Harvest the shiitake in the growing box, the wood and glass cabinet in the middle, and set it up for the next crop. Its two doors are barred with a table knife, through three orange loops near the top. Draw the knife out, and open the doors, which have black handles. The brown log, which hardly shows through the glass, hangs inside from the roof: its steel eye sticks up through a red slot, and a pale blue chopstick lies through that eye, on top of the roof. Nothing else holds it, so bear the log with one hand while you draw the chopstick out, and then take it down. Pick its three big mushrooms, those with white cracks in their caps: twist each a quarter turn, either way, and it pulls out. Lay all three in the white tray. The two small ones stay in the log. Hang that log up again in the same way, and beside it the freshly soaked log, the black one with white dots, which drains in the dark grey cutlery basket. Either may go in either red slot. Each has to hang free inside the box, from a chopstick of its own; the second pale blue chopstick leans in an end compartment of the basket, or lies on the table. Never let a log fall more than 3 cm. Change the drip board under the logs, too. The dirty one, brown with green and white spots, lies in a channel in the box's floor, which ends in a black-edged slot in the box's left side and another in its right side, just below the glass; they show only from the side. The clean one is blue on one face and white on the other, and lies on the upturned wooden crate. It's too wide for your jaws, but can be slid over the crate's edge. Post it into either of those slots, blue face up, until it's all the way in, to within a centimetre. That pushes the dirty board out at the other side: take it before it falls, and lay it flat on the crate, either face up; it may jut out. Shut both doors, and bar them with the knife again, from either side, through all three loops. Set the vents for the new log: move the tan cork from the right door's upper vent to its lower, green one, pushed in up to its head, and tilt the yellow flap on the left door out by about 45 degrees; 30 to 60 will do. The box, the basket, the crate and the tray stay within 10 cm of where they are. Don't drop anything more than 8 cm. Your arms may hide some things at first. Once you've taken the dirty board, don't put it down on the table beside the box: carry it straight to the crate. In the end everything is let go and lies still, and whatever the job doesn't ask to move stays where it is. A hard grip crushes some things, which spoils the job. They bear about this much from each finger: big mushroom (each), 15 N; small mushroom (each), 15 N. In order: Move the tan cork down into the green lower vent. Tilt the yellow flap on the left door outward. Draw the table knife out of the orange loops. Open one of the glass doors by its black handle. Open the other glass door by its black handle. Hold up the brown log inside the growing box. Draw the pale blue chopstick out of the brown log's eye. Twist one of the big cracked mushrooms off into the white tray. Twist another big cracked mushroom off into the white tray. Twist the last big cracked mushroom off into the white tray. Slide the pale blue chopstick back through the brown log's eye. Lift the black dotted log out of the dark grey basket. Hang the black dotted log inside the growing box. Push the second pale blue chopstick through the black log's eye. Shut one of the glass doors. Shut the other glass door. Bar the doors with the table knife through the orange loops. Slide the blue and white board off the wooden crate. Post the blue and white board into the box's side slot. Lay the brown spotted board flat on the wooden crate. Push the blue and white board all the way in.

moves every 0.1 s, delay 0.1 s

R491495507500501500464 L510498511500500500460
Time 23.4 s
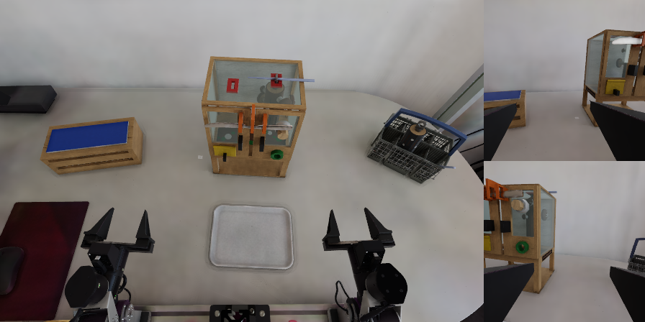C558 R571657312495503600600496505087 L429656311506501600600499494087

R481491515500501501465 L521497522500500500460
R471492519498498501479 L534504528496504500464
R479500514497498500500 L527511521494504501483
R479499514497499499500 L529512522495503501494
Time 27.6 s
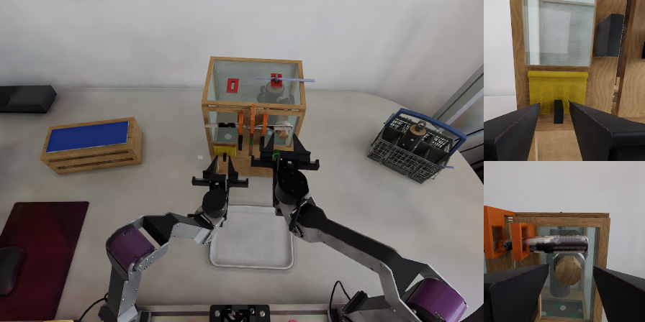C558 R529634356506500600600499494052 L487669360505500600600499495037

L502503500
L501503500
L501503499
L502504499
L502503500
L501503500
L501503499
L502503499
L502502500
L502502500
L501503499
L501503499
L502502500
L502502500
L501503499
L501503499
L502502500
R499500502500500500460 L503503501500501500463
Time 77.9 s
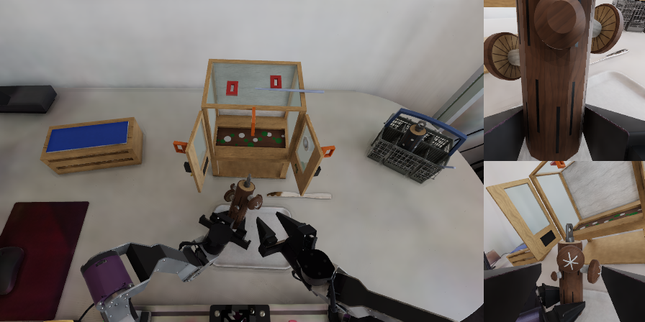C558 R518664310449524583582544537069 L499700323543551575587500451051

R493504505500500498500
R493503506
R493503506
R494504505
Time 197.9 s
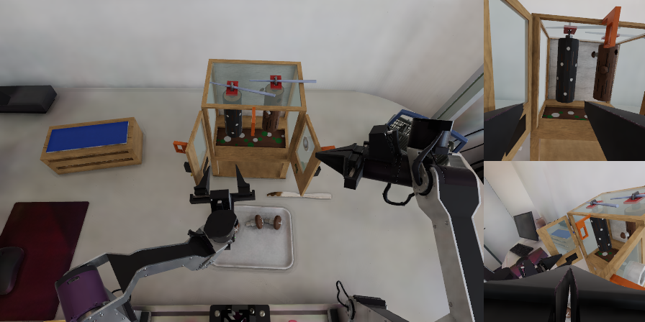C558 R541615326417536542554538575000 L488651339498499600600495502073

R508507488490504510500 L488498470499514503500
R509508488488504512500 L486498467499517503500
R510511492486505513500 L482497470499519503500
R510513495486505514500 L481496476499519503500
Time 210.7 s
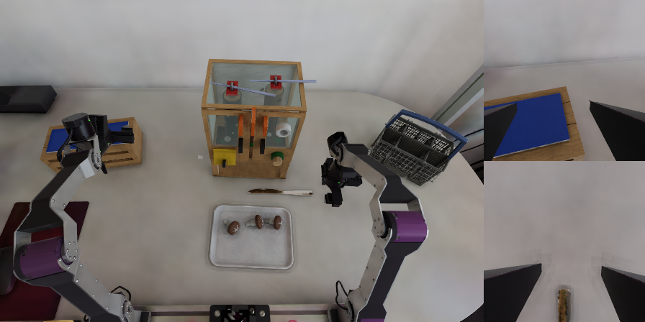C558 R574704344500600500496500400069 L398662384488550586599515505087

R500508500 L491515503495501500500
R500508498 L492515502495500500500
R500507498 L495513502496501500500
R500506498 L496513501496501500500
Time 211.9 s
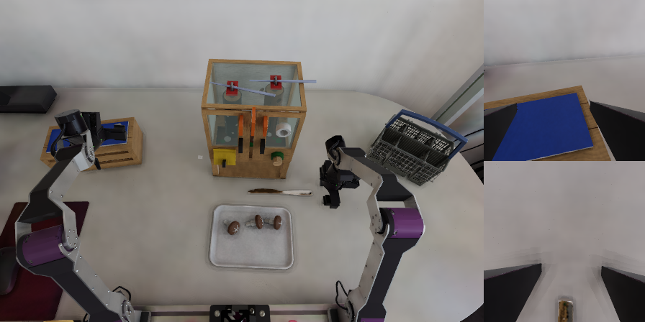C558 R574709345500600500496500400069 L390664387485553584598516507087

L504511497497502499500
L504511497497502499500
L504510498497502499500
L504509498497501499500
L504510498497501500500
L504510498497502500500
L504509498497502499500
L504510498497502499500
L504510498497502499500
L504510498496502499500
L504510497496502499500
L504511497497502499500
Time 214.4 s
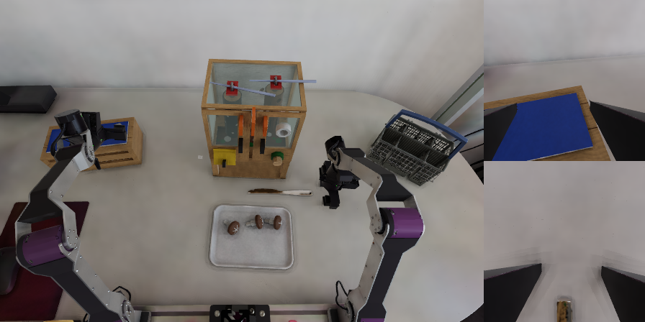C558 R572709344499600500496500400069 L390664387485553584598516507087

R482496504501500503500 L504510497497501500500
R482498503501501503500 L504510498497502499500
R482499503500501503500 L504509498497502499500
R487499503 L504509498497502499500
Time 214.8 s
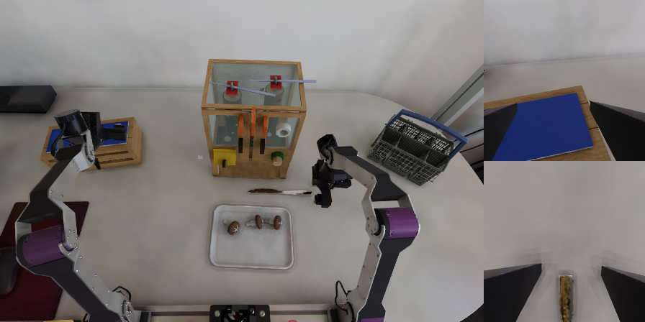C558 R565708345495600500496500400069 L390664387485553584598517507087

R490501503500501502500 L504510498497502499500
R490503501 L504510498497502499500
R490503501500500502500 L504511497497502500500
R490502502 L504511497497502500500
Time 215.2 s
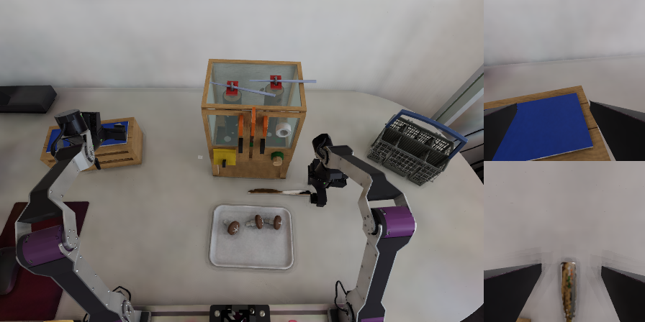C558 R562708346493600501495500400069 L390664387485553584598516507087

R491502501500501502500 L504509498497501499500
R490503501 L504509498497502499500
R492503501 L504509498497502499500
R494502501 L504510498497502499500
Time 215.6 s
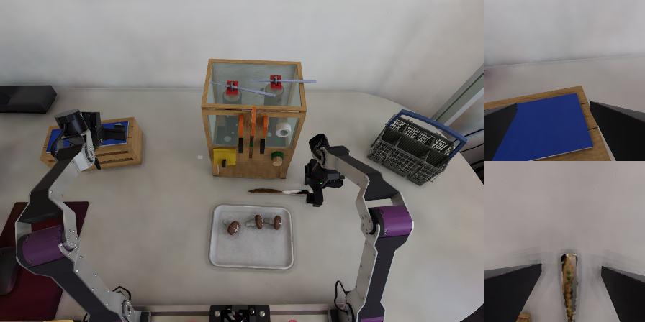C558 R559709346491600501495500400069 L390664387485552584598517507087

R497500501 L504510497497502500500
R498500501 L504510497496502500500
R498500501 L504510498496501499500
R498500501 L504510498497502499500
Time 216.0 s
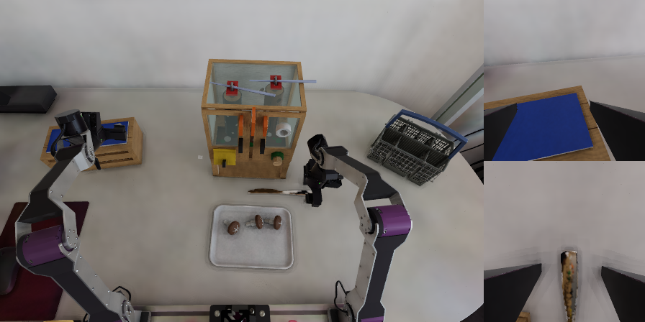C558 R558709346491600501495500400069 L390664387485553584598516507087

R498500501 L504510498497502500500
R498500500 L504510497497502499500
R498500500 L504510498497502499500
R498500501 L504510498497501499500
R498500501 L504510498497501499500
R498500500 L504510498497502500500
R498500500 L504509498497502500500
R498500500 L504509498497502499500
R498500501 L504509498497502499500
R498500501 L504510498497502500500
L504510497497502500500
L504510497497502499500
L504509498497501499500
L504510498497501499500
L504510498497502500500
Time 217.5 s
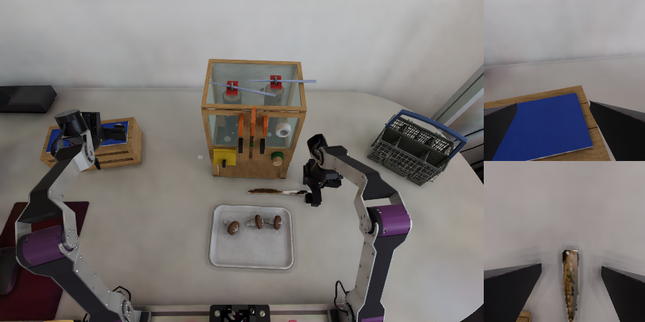C558 R558709346491600501494500400069 L390664387485553584598516507087

L504509498497502500500
L504509498497502499500
L504509498497502499500
L504510498497502499500
L504510498497502500500
R499502502500498501460 L504510497497502500500
R499505505500496501460 L504510497497501499500
R501505504500497500460 L504509498497501499500
R502504502500499500464 L504510498497502499500
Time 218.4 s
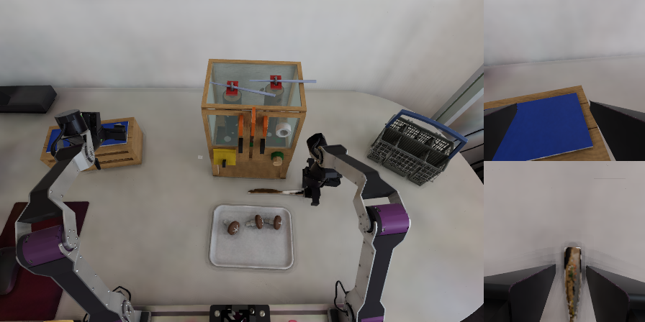C558 R557709348489599501497500400029 L390664387485553584598516507087

R502503501500499499477 L504509498497502500500
R501503500500499499481 L504510498497502500500
R501504500500499500481 L504509498497502499500
R502503500500499500481 L504509498497502499500
R502503500 L504510498497502499500
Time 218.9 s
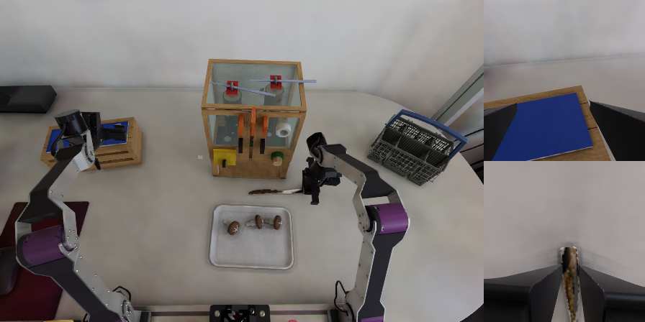C558 R557709348489599501497501400019 L390664387485553584598516507087

R502504500 L504510498497502499500
R502488500 L504510497497502500500
R502472500 L504510497496501500500
R505460497508500499490 L503510498497501499500
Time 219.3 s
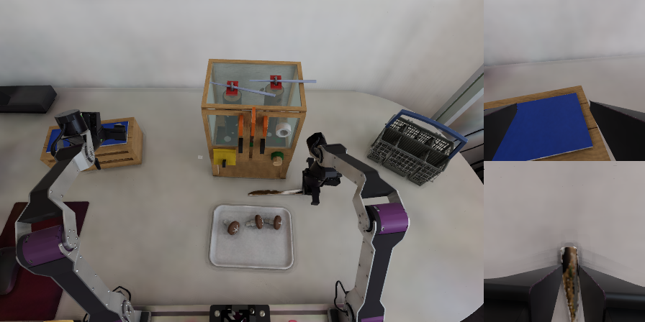C558 R557708347489599499497498400019 L390664387485553584598516507087

R507453498518500499490 L504509498497502499500
R510455491521500499490 L505510498497502499500
R512460486521499499490 L504510498497502499500
R514463485521500498490 L504510498497502500500
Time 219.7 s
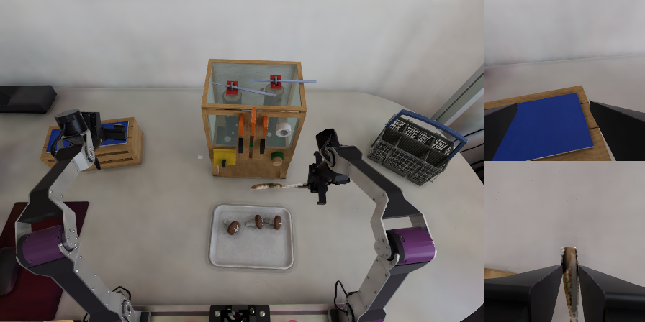C558 R559692346489597520498519402019 L390664387485553584598517507087

R514463486522501498490 L504510497497502500500
R513463487522500498490 L504510497497502499500
R513462487522500498490 L505509498497502499500
R514462489522500498490 L504510498497502499500
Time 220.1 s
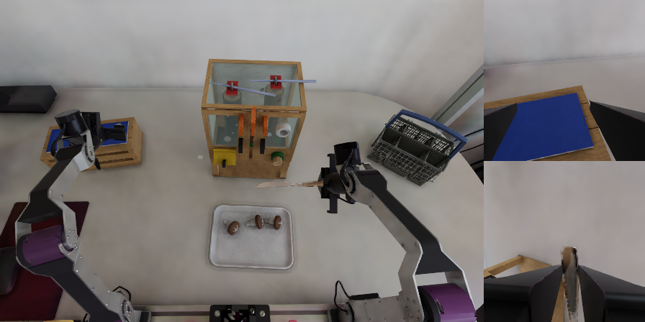C558 R563679341489588546498546411019 L390664387485553584598517507087

R514462491522500498490 L504510498497502499500
R513463494522501499490 L504509498497502499500
R513463496522501499490 L504509498497502499500
R512463499522500498490 L504510498497502500500
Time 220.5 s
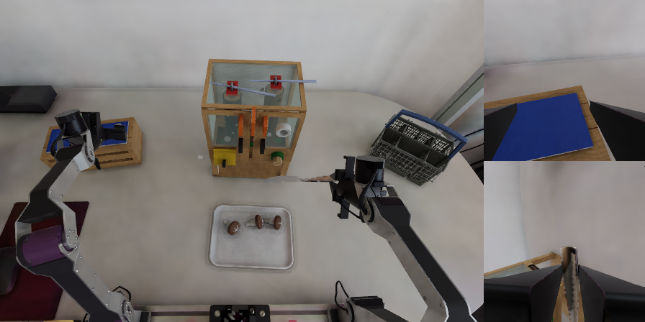C558 R568665339491571569498570428019 L390664387485553584598516507087

R512462502522500498490 L504510497497502500500
R512463505522501499490 L504510497497502499500
R512463507522501499490 L504509498497501499500
R512464508521500498490 L504509498497501499500
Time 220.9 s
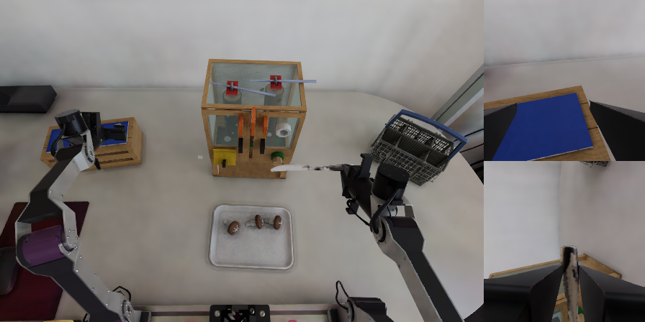C558 R572651341491548587498587452019 L390664387485553584598516507087

R513464508521501498490 L504509498497502500500
R513464508521501498490 L504510498497502500500
R512465508521501498490 L505510498497502499500
R511466510521501499490 L504509498497502499500
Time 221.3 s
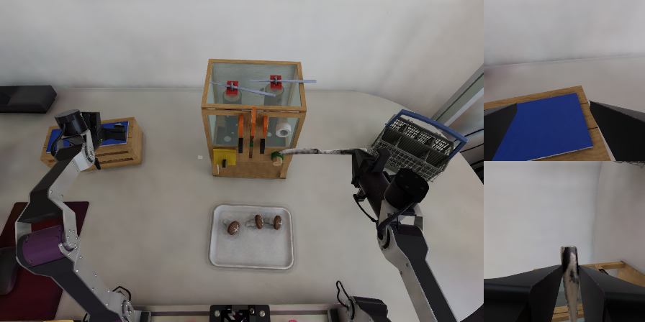C558 R576637345492521597499598479019 L390664387485553584598516507087

R509468512520501499490 L504509498497502499500
R503483512511501499490 L504510498497502499500
R497496509 L504510497497502500500
R495500507 L504510497496502500500
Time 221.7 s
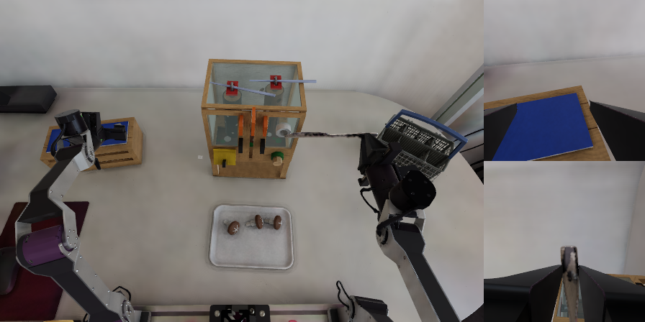C558 R577627349492501600500600499019 L390664387485553584598516507087

R496496506 L504509498497501499500
R497495506 L504510498497502499500
R497496506 L504510498497502500500
R497496506 L504510498497502499500
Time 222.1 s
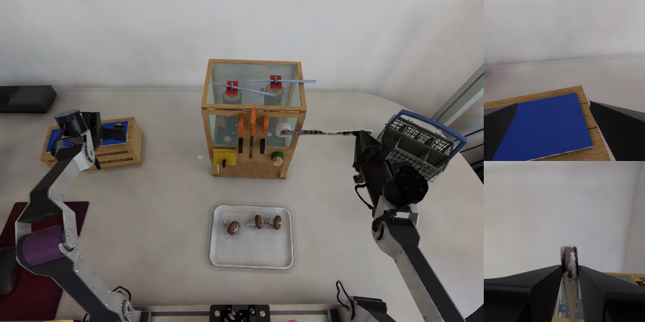C558 R575628352492501600500600499019 L390664387485553584598516507087

R498496503 L504510497497502499500
R500496501 L504510497497502499500
R502496500 L504510498497501499500
R502496500 L503509498497501500500
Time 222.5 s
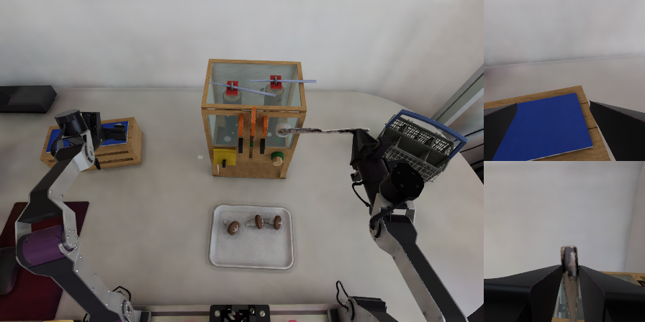C558 R574628353491501600500600499019 L390664387485553584598516507087

R502496500 L504509498497502500500
R502496499 L505509498497502499500
R502496499 L504509498497502499500
R502496500 L504510498497502500500
R502497500 L504510498497502500500
R502496499 L504510498497502499500
R502496499 L504509498497502499500
R502497499 L504510498497502499500
R502497500 L504510497497502499500
R502497500 L504511497496502499500
R502497499 L504510498497501499500
R502496499 L504509498497501499500
R502497499 L504510498497502500500
R502497500 L504510498497502500500
R502497500 L504510497497502499500
R502497499 L504510498497502499500
R502497499 L504509498497502500500
R502497499 L504509498497502500500
R502497499 L504510498497502499500
R502497500 L504510498497502499500
R502498500 L504510498497501499500
R502498500 L504510497497501499500
R498497499501500501490 L504510498497502500500
R495496499 L504509498497502500500
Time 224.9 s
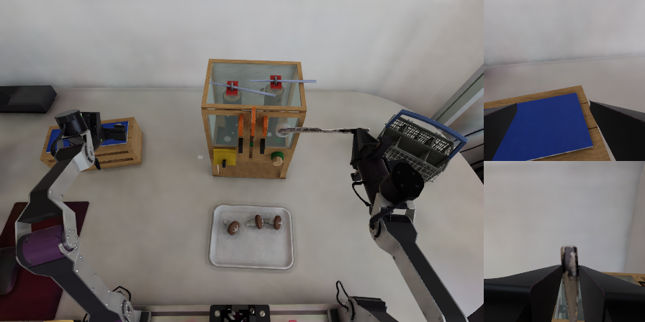C558 R574627353492501600500600499019 L390664387485553584598516507087

R494496499501500502490 L504509498497502499500
R497497499 L504509498497502499500
R496497498 L504510498497502500500
R495496498502500502490 L504510498497502500500
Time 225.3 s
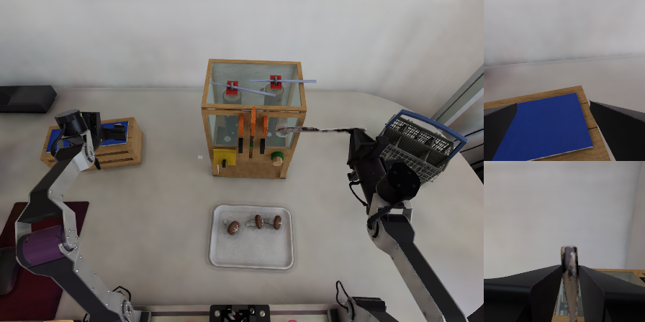C558 R572627353491501600498600499019 L390664387485553584598516507087

R493496498 L504510498497502499500
R497497498 L504510498497502499500
R496498498 L504510497497501499500
R495497499 L504510497497501499500
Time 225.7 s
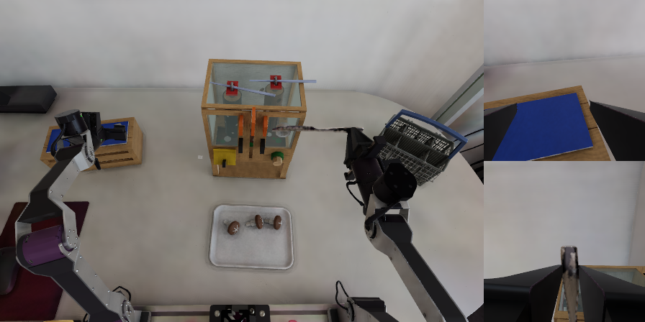C558 R570626353491499600497600500019 L390664387485553584598516507087

R493497499 L504509498497502500500
R493498499 L504510498497502500500
R493498499 L504509498497502499500
R493498500 L504509498497502499500
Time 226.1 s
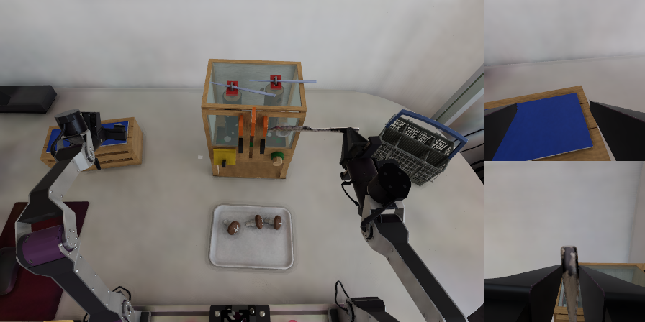C558 R567626353491499600496600500019 L390664387485553584598516507087

R493498500 L504509498497502500500
R494499500 L504510498497502500500
R494498500 L504510498497502499500
R494498500 L504510498497502499500
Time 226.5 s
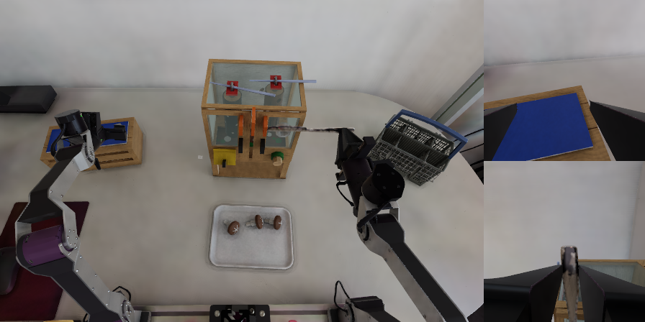C558 R564626353491499600496600500019 L390664387485553584598516507087

R493498500 L504510497497501499500
R493497500 L504510497497501499500
R493497500 L504509498497502500500
R493497500 L504509498497502500500
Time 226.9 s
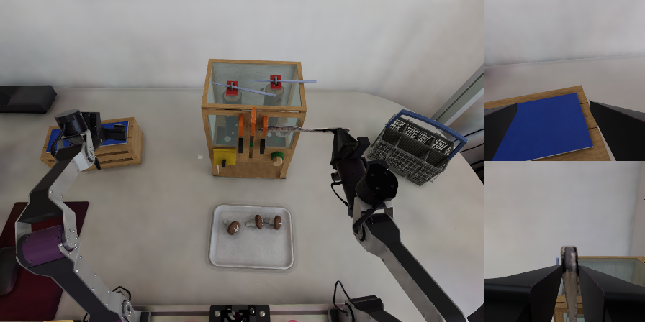C558 R561627353491499600496600500019 L390664387485553584598516507087

R493497501 L504509498497502499500
R494497501 L504510498497502499500
R494497501 L504510498497502500500
R494497500 L504509498497502499500
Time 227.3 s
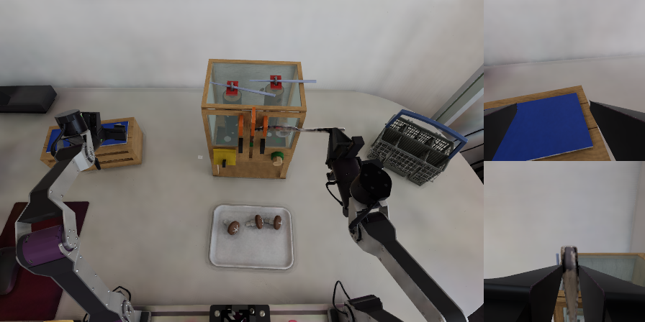C558 R558627353491499600496600500019 L390664387485553584598516507087

R493497500 L504509498497502499500
R493497500 L504510498497501499500
R493497501 L504510497497501499500
R493497501 L504510497496502500500
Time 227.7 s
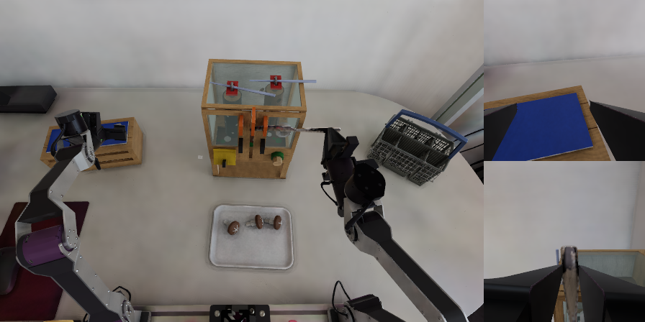C558 R555627353491499600496600500019 L390664387485553584598516507087

R493497501 L504509498497502500500
R494497500 L504510498497502499500
R494497500 L504510498497502499500
R494497500 L504510498497502499500
